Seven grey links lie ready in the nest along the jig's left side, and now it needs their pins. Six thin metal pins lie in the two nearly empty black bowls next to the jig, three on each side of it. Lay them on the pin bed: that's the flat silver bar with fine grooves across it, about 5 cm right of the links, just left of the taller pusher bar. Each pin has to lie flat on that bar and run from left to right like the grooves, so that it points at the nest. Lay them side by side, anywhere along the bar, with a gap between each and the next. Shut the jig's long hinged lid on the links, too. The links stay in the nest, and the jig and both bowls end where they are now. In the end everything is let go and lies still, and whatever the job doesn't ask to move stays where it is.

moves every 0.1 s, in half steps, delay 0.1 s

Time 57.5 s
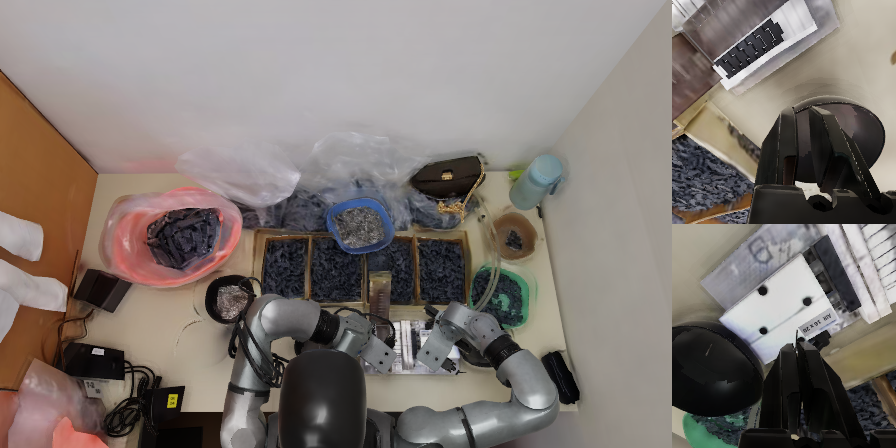C567 R554769294500600500421500561001e575701259 L505768288499600499443498418010e473696289

R471504499500530502499 L478500499500528498500
R469504501500532502499 L475500500500530500500
R471502501500530502499 L477500502500526500500
R471502501500530500499 L475500500500528500500
R468502502500532500499 L473502501500528500500
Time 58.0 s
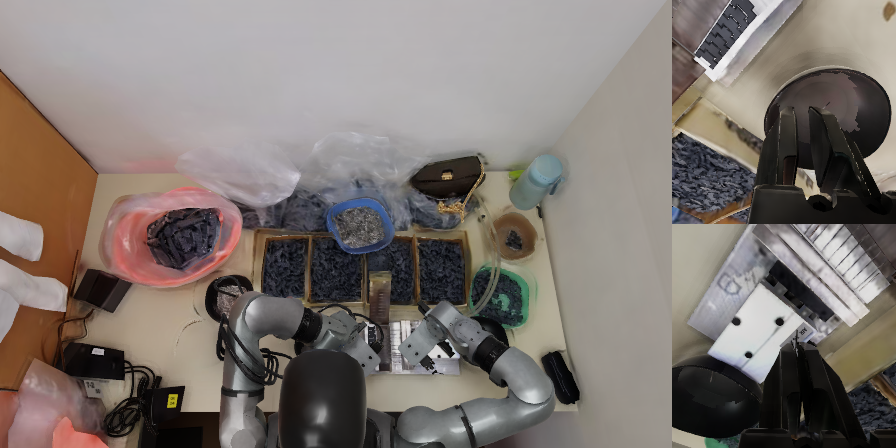C567 R548770294500600499439500579001e574703261 L499768289499600499428498430010e466693289

R470500503500528500499 L475502500500526500500
R472498503500530500499e494526515 L475506500500528500500
R472500503500532500499e492528517 L475506500500528500500
R472500505501530502499 L475506500500526500500e471504501
R475498508504528501499 L480510499500526500500e475508502
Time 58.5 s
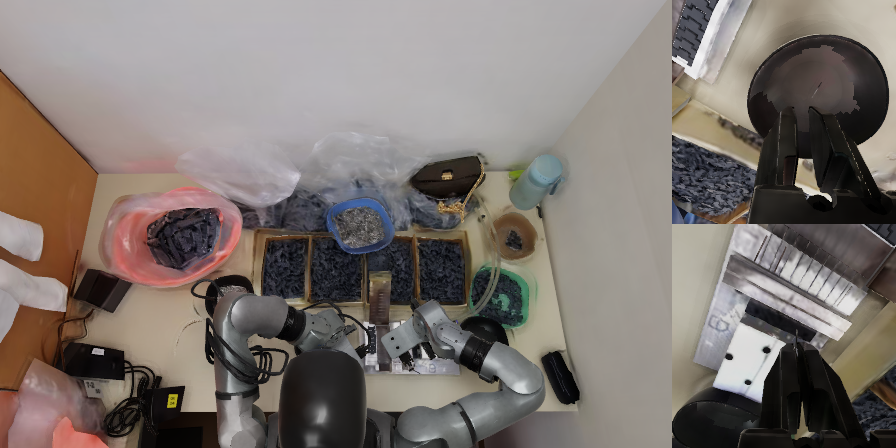C567 R542771294500600498456502590001e573708265 L494768290500600499418499443010e461691289

R476500504502526500499 L482514500500524500500
R476502504502524500499 L484516498500524500500
R481502503502520500499 L484516496500520500500
R483502502502518500499 L489516495500518500500
R485502502502516500499 L493516496498518500500
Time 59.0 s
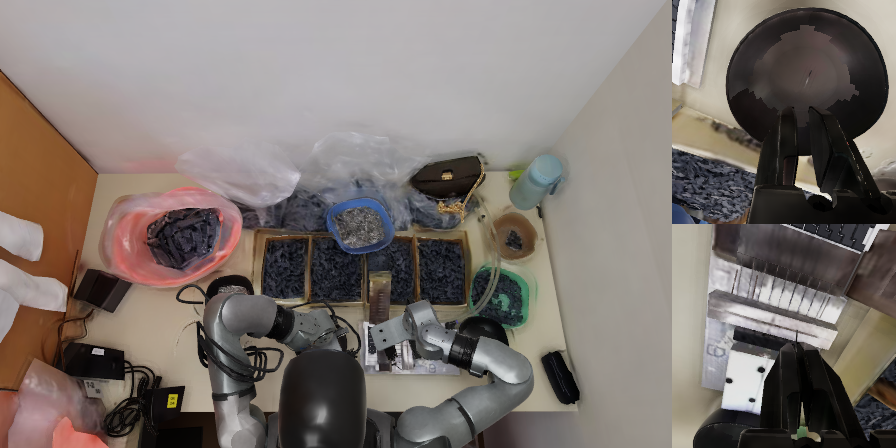C567 R538772294500600499473501596001e570712269 L490771291500600500411500455010e456693289

R485504502500516500499 L495516497498516500500
R485504502502514500499 L495516497498514500500
R487504503500514500499 L496514499500512500500
R489502501500512500499 L497514497500512500500
R489502501500508502499 L497512497500510502500
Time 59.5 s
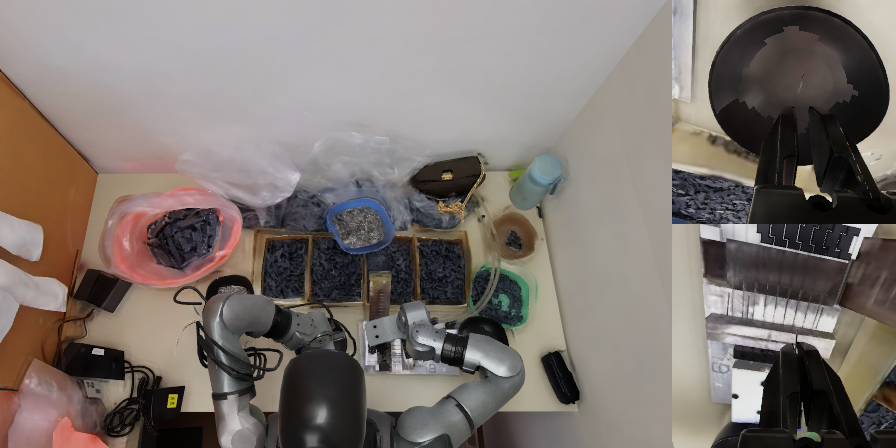C567 R535773294500600498484502599001e568715271 L488773290500600499407500464010e456694289

R494504500502508500499 L499512496498510501500
R493504502502508500499 L501510496498510500500
R493506502502510500499 L499512496498510500500
R494506500501508502499 L499512496500510500500
R494508500501510502499 L501512496500510500500
